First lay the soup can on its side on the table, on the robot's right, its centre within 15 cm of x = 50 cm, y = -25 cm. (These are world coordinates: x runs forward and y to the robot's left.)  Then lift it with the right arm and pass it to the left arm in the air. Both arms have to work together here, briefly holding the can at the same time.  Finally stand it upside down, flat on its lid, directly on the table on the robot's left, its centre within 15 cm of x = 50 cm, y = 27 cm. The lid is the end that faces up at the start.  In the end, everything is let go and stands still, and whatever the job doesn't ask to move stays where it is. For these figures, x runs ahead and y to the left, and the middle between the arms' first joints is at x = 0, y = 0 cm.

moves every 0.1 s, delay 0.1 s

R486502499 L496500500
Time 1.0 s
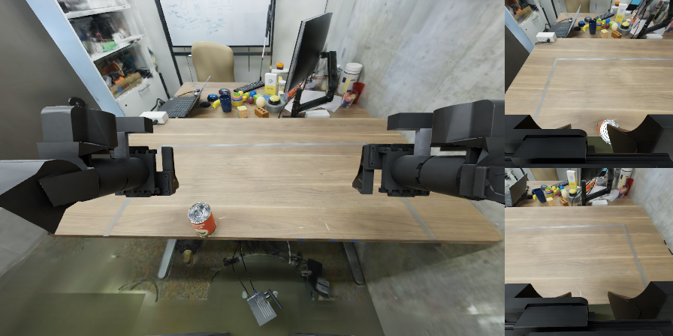C546 R568584313503567574600499497074 L442586317499566575600500502072

R472503498500499500500 L492500500
R449507495502495501500 L486500500
R438511491503493502500 L480500500
R432519486503490503500 L479500500
R434528483501488502500 L480500501
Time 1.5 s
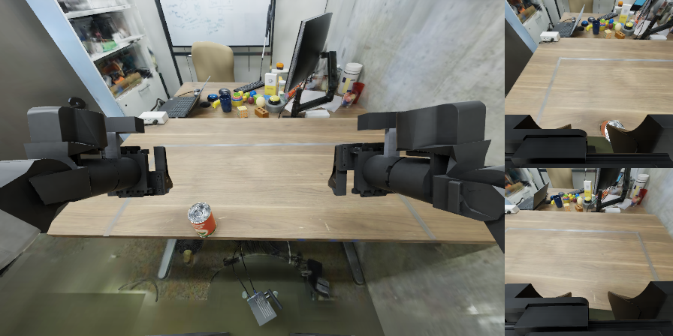C546 R549582313492561579600500509074 L437585316497566575600500505072

R435532482500487502500 L481500501500503500500
R435533481501485501500 L480501502499504500500
R435534480502484501500 L482503502499504500500
R436537479502483500500 L484506502498504500500
R437543479501482499500 L488508501497504499500
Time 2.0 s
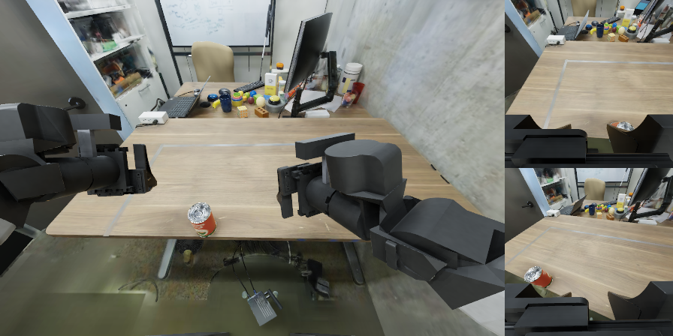C546 R518586307467550580593504536074 L428583317496564577600500505072

R437549479500480497500 L489507501497503499500
R437554479501477496500 L494507501498503499500
R437555478503473496500 L498507500498503499500
R442556479503472495500 L500508500497502499500
R448556479503471493500 L499508500497502499500
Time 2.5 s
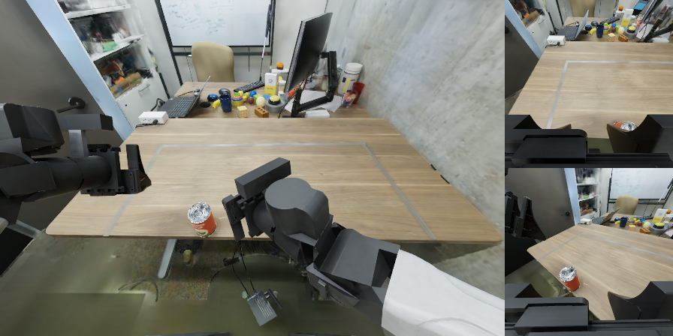C546 R489594303441535572578505562074 L425583317497564577600500503072

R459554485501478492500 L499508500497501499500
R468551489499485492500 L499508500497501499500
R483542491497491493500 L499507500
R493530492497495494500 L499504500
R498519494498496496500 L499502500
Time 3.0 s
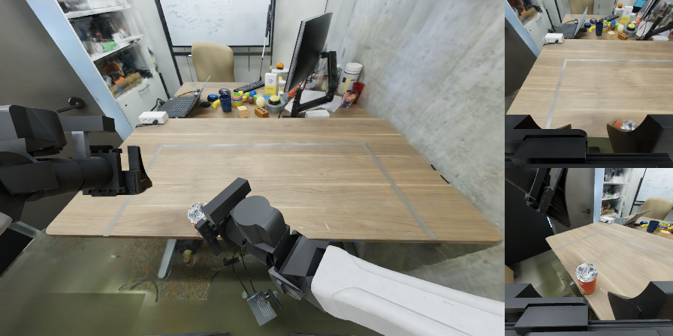C546 R475606300428535560564500577074 L425585317499565576600499502072

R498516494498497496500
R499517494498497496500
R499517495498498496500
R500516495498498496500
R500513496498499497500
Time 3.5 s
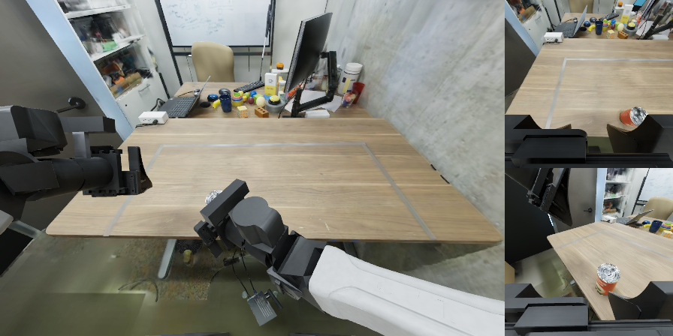C546 R474607300427536558562500578074 L425585317499565576600499502072

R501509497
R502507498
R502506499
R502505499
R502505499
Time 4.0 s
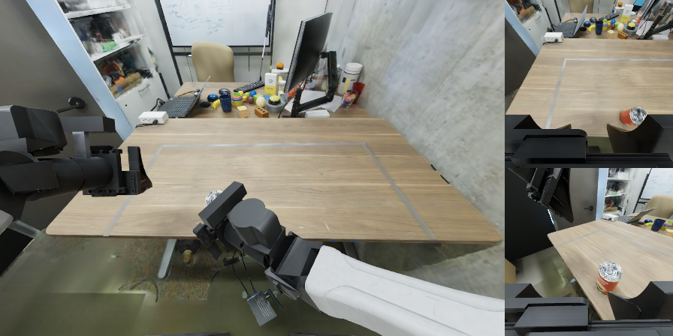C546 R474608299427537558562499579074 L425585317499566576600499502072

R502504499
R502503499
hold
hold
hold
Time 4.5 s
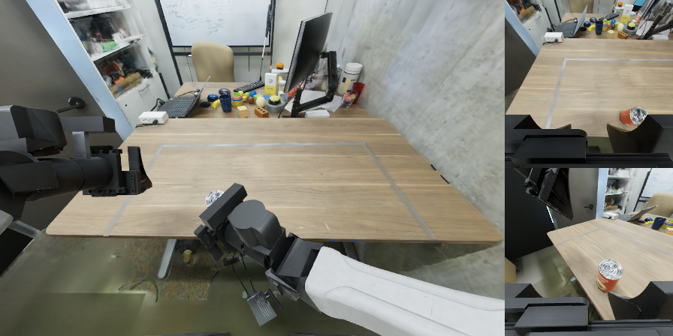C546 R474610299427538557562499579074 L425585317499566576600499502072

hold
R512497509500503500500
R523494518500506500500
R526493527501508501500
R526488536502511502500
R516485526503508503500
R507485515503504503500
R501485509503502503500
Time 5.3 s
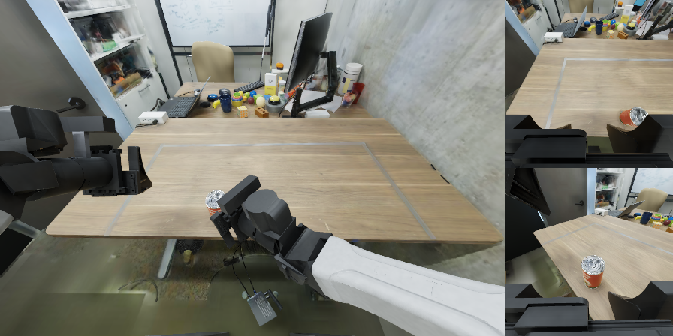C546 R482612306433541563568500573074 L425585317499566576600499502072

R500485509503502503500
R500485509503502503500
R500485508503502503500
R500485508503502503500
R499486507503501502500
R498486505503501502500
R498488504502500502500
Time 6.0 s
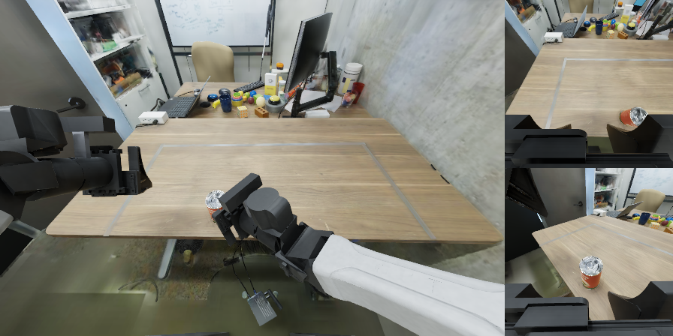C546 R482611308434540564569500572074 L425585317499566576600499502072

R499493502
R500495501
R500496500
R500497499
R500497499
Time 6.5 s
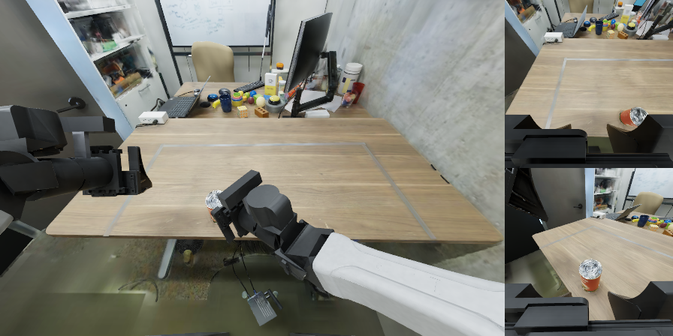C546 R482609309433538564569500572074 L425585317499566576600499502072

R500498499
hold
hold
hold
R494509507500501500500
R488516514
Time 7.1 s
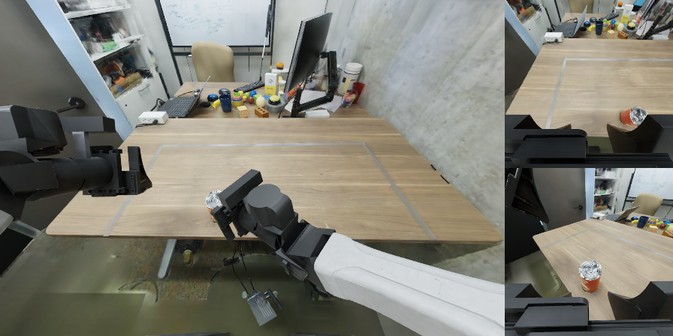C546 R482608309433537564569500572074 L425585317499566576600499502072

R481527522500502499500
R479543525497503497500
R481550524496503495500
R482547522496503496500
R484539519497502497500
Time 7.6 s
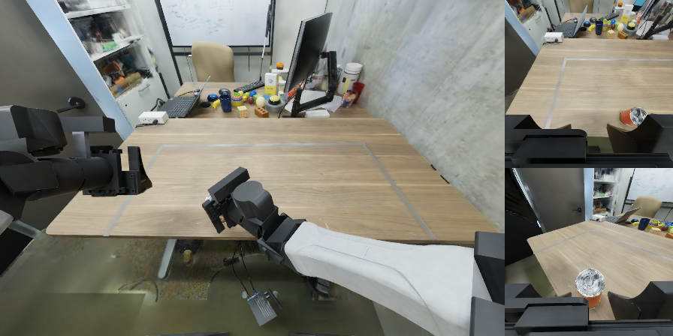C546 R474614317433535566570499571074 L425585317499566576600499502072

R485534516497502498500
R488532513497501498500
R490532511497501498500
R494528506497501498500
R498525503497501497500
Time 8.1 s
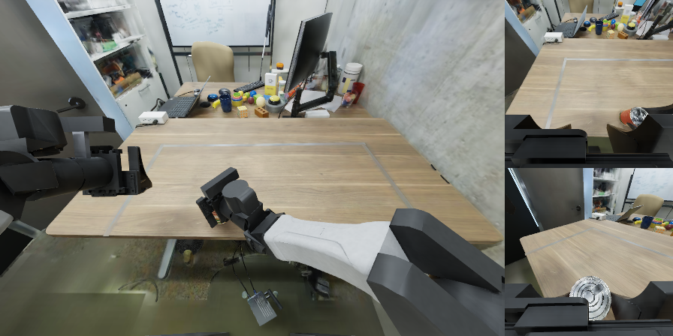C546 R468620323434535566570499571074 L425585317499566576600499502072

R500522501497501498500
R500520501497501498500
R501522500497501497500
R501522500497501497500
R502520499497501497500
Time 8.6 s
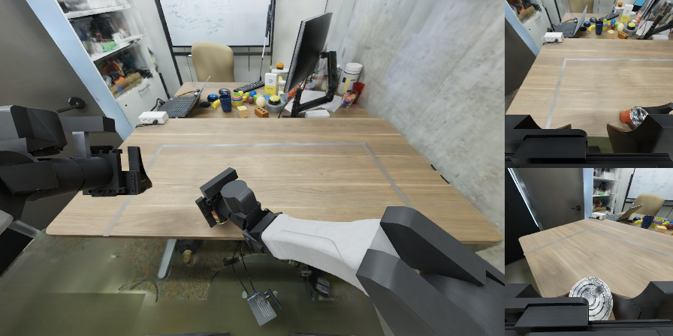C546 R467622324434535566570499571074 L425585317499566576600499502072

R502512499
R501504499
hold
hold
R500501499500500500460
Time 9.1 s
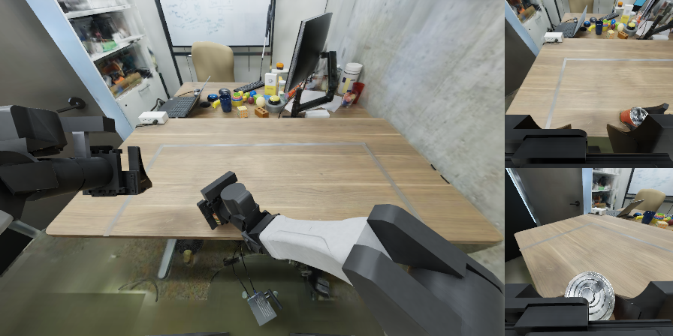C546 R467626324435538566571498570074 L425585317499566576600499502072

R500501499500500500460
R500501499500500500460
R500501499499500500460
R504487500500500500460
R507474500
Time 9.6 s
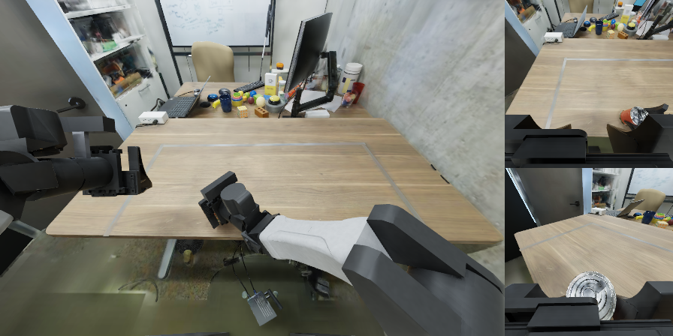C546 R467626324435538566571499570064 L425585317499566576600499502072

R522460503493507504490
R536446506487513508490
R541442511483521514490
R538438515483525518490
R532436516484527522490
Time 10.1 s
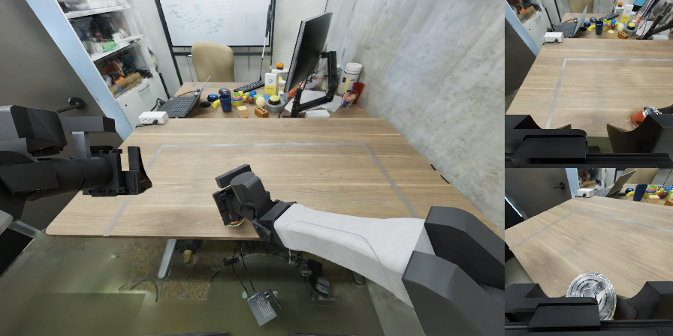C546 R481624323448556564581510558064 L425585317499566576600499502072

R530434516485528523490
R533436516485529523490
R537438517485529523490
R539442517486529523490
R539445516486528523490
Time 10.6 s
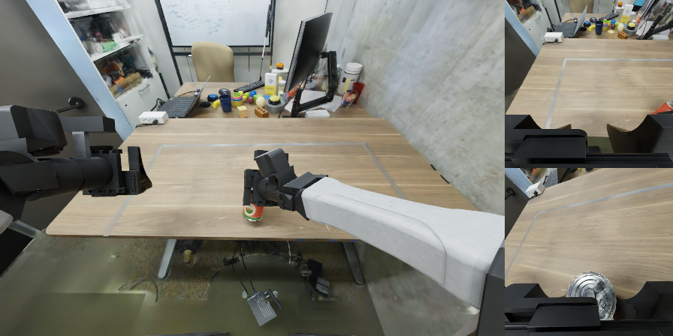C546 R500618326467573560594532513064 L425585317499566576600499502072

R539450514485527523490
R538452513485526523490
R537457513485526522490
R537463513485525522490
R536472512484525521490
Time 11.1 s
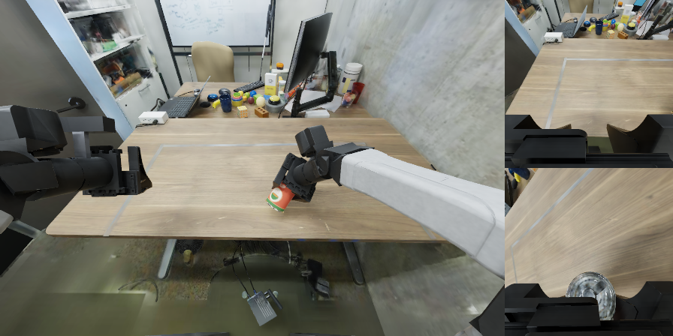C546 R522612330478585547583542463064 L425585317499566576600499502072

R536483511481525520490
R535492510479525519490
R534494511479524519490
R531494512481525519490
R530493513482525519490
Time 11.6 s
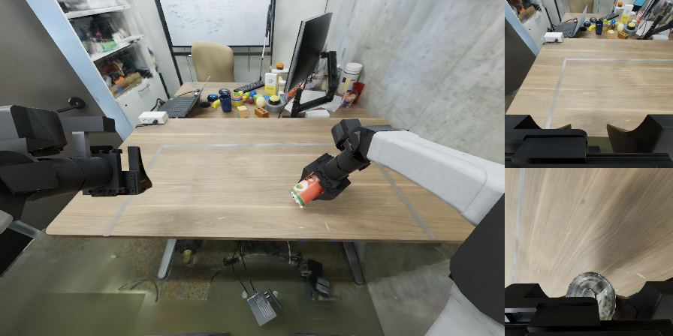C546 R542613333478594525554533423064 L425585317499566576600499502072

R526495512481525518490
R524498511481526518490
R523506512484523517490
R524513512486521515490
R516516510492514512490
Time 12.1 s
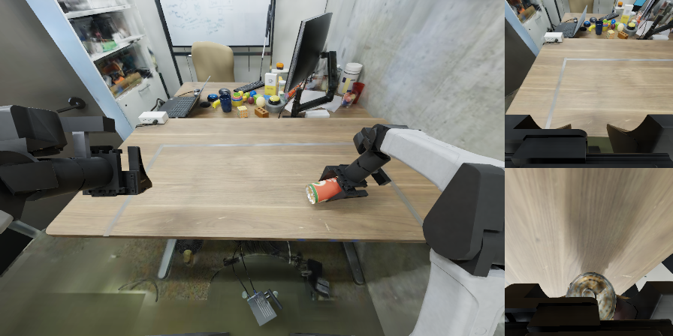C546 R558621337470595504520511403064 L425585317499566576600499502072

R508516508498508509490
R498503506502503508490
R493493503503501507490
R490490498501500508490
R490491498501500507490
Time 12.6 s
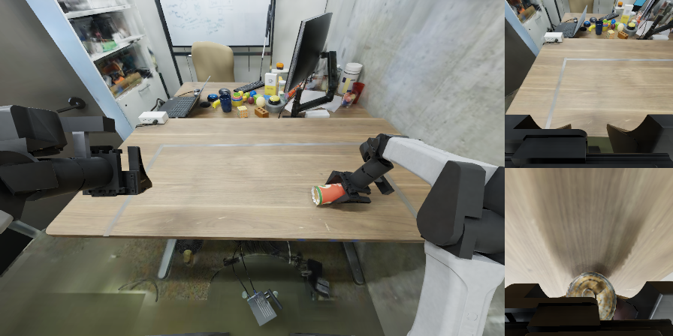C546 R564629340467594502510506401064 L425585317499566576600499502072

R490491498501500507490
R490491498501500506490
R492492499501500505490
R495492500501500504490
R497492500
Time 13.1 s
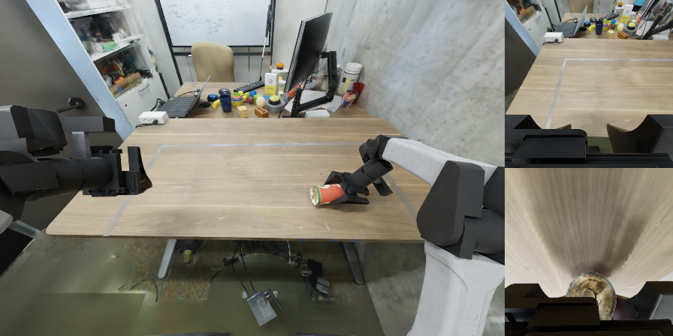C546 R562628339463593502509506401064 L425585317499566576600499502072

R498494500
R499495501
R500496500
R501496500
R501496500
R501496501
R501497500
R501496500
R501497500
R501497500
R500497500
R500497500
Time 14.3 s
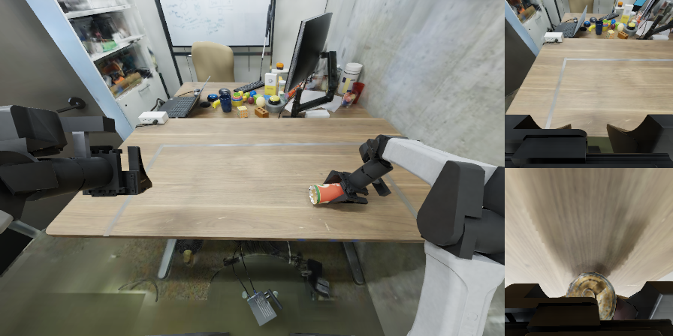C546 R562627339461592503509507401064 L425585317499566576600499502072

R500498500
hold
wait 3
R501506500
R501511500498500499490
R501514499497500499490
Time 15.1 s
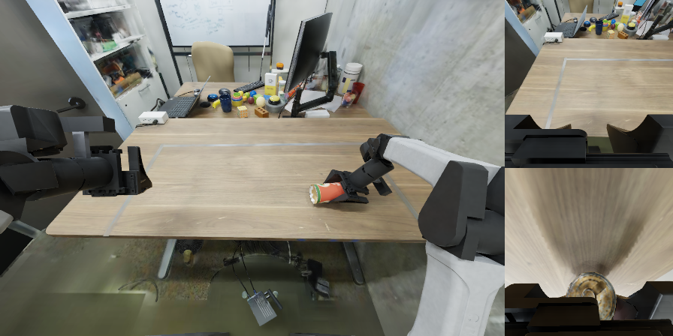C546 R562627339461592503509507401064 L425585317499566576600499502072

R501516500497500499490
R501515500497500499490
R500514500
R500514500
R500514500
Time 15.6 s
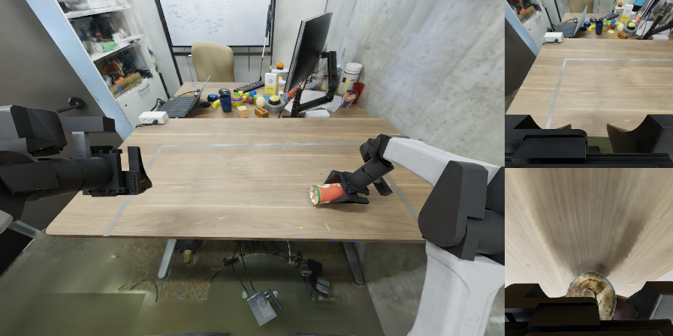C546 R562627339463593503509506401064 L425585317499566576600499502072

R500514500
R500514500
R500513500
R500513499497500501490
R499511499
R500507500
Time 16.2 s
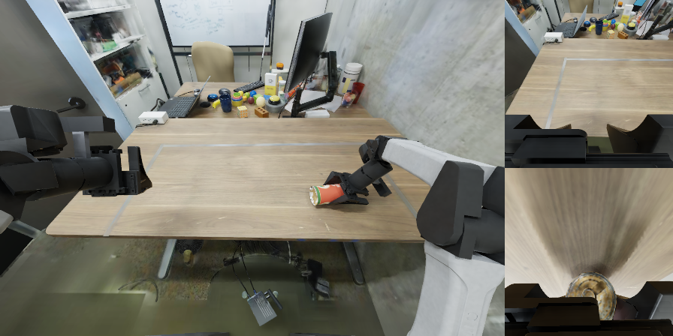C546 R562629339463593501509505401064 L425585317499566576600499502072

R500502501
hold
R500501501500500500514
R500501501500500500510
R502491500502500499510
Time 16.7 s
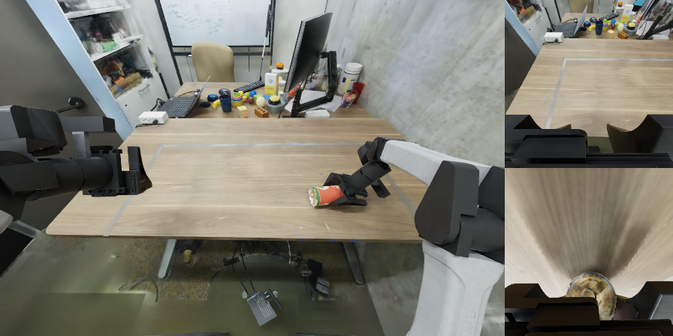C546 R562630339462592501509504400068 L425585317499566576600499502072

R504482500503500498500
R507470499506500497500
R509457500510500497500
R509449500512500497500
R509447499513500497500
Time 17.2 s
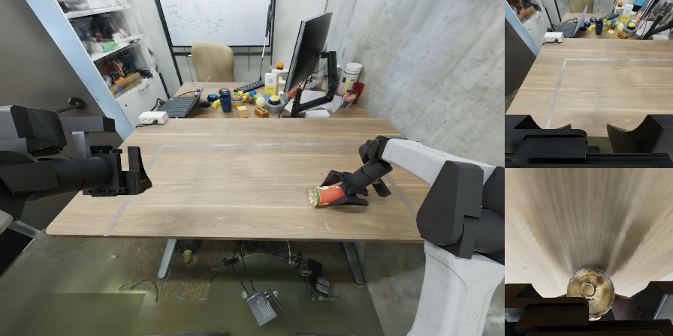C546 R562626339462592503509507401074 L425585317499566576600499502072

R509461498509500498500
R507475497506499498500
R505485496503499498500
R504486497503499498500
R504486497503499498500
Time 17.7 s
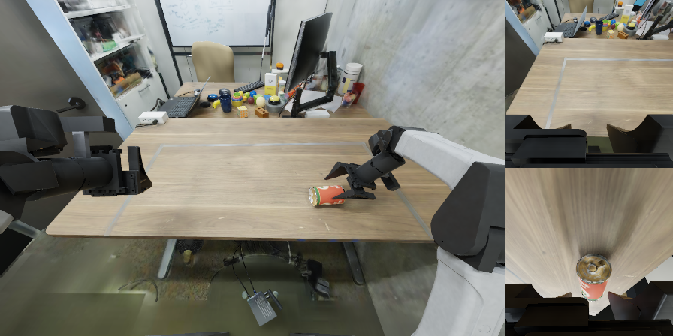C546 R563618339462592510508514401074 L425585317499566576600499502072

R505486497503499498500
R505486498504500498500
R504488500503500498500
R502493499
hold
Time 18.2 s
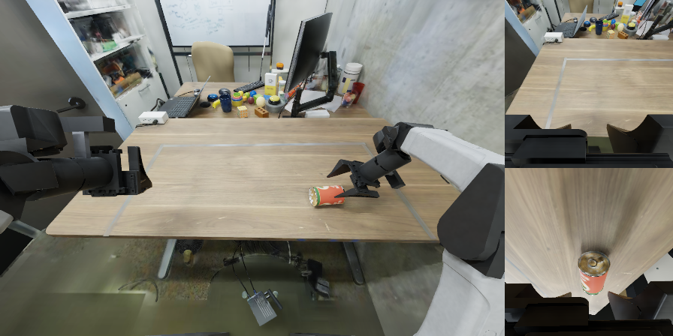C546 R564614339463592512509517402074 L425585317499566576600499502072

R501503500
R501503500
R501503500
R501502501
R500502501
